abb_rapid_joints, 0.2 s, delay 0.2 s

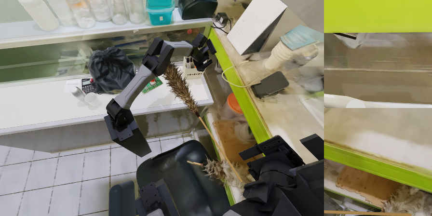R joints -1 72 72 -41 -1 -1, 339 -214 383, 76 0 -65, 0 -100 0, 74. L joints 16 156 128 -19 19 26, 629 355 111, 72 -13 -68, -26 -96 -9, 73. Camera 87 -91 778, 21 39 -90, 88 -47 0
T_ROB_R: MoveAbsJ [-1.1,72.0,72.2,-41.1,-0.7,-0.9], vmax, fine, tool0;
T_ROB_R: g_MoveTo 74.0;
T_ROB_L: MoveAbsJ [16.3,155.7,128.2,-18.6,18.9,26.3], vmax, fine, tool0;
T_ROB_L: g_MoveTo 72.7;

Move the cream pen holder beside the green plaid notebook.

T_ROB_L: MoveAbsJ [16.4,156.0,128.5,-18.3,19.0,26.0], vmax, fine, tool0;
T_ROB_L: g_MoveTo 73.1;
